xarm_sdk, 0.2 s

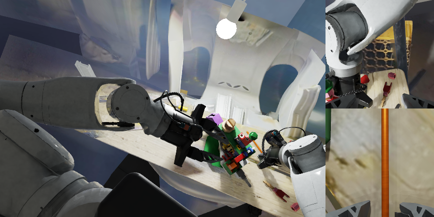R 420 -162 18, 11 23 -97, 92 -40 1, 25. L 262 -12 316, 25 -86 -44, -97 -21 -14, 34. Camera 78 26 972, 27 19 -94, 59 -81 0
right.set_servo_cartesian([420.1, -161.5, 17.7, 179.6, -14.8, 66.7])
right.set_gripper_position(273)
left.set_servo_cartesian([261.8, -12.0, 315.6, -162.1, -62.3, -93.6])
left.set_gripper_position(366)

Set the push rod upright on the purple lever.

right.set_servo_cartesian([421.0, -160.7, 11.7, 179.5, -14.7, 66.7])
right.set_gripper_position(265)
left.set_servo_cartesian([261.6, -12.1, 315.5, -162.0, -62.3, -93.6])
left.set_gripper_position(383)
